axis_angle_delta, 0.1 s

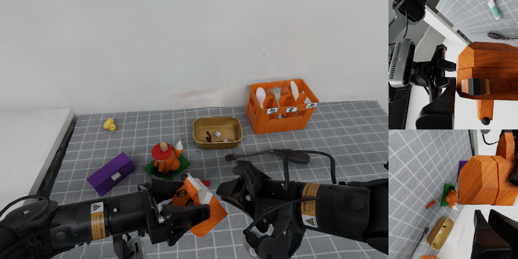R 174 -2 259, 42 68 -60, 29 52 80, 11. L 166 58 258, 30 -93 -23, 75 38 -55, 82. Camera 11 42 616, 66 2 -75, -1 -100 -3

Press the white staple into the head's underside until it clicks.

right position: 0.8 -1.5 0.5; rotation: 0.16 0.05 -0.99 1.6; gripper: 1.0
left position: -0.1 0.2 -0.6; rotation: 0.93 0.36 -0.03 1.1; gripper: 4.1
